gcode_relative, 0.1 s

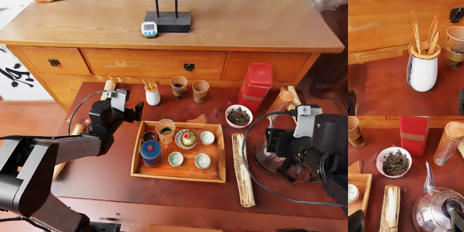R 282 -280 236, 78 1 -62, 2 -100 0, 79. L 469 225 118, 93 -24 -27, -25 -97 -1, 97. Camera 13 -1 698, 56 6 -83, 6 -100 -3

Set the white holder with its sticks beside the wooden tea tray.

T1 G91 G1 X0.4 Y0.0 Z-0.1 A0.0 B0.0 C0.0 S80.1
T2 G91 G1 X3.2 Y-5.4 Z0.4 A-0.2 B-0.8 C-0.1 S97.6
